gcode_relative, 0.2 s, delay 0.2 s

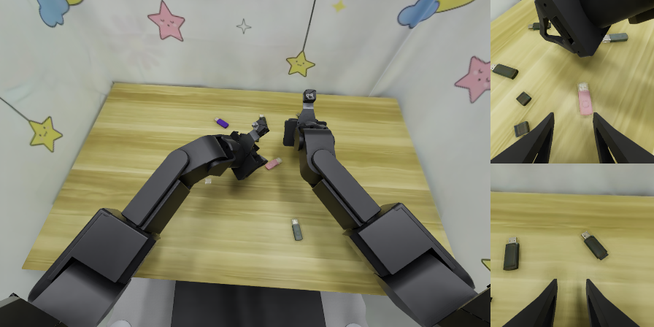R 609 -144 48, 76 -3 -65, -5 -100 -1, 30. L 511 -30 55, 36 -67 -65, -89 -46 -2, 42. Base. Camera 217 23 547, 48 -3 -88, -3 -100 1

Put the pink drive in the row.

T1 G91 G1 X2.0 Y-18.8 Z1.5 A-0.1 B0.1 C0.6 S30.5
T2 G91 G1 X2.9 Y-3.8 Z-9.4 A-0.1 B0.0 C1.2 S41.9
M100 (base) 0.0 0.0 -0.1
